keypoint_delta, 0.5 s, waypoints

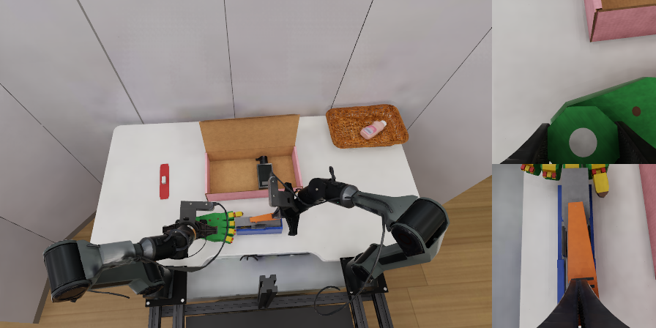R 76 922 320, -50 87 -2, -3 0 100, 0. L -189 945 300, 0 87 50, 100 1 -2, 46. Camera 1051, -2 88 48, 100 2 0

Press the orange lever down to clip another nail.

R483456500501502500501502500 L458499496463499500553500501
